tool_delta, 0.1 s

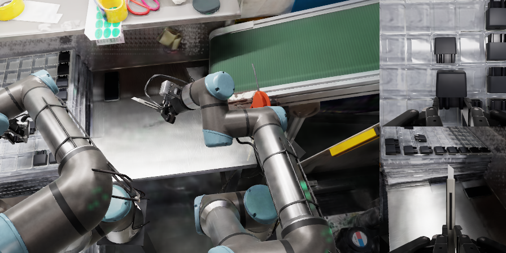R -97 914 628, -57 77 29, 20 -22 96, 12. L -572 962 538, 2 100 0, 99 -2 11, 36. Camera 1190, 0 85 52, 100 0 0

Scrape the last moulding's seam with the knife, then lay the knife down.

R500500500500500500488 L498495500502500498464
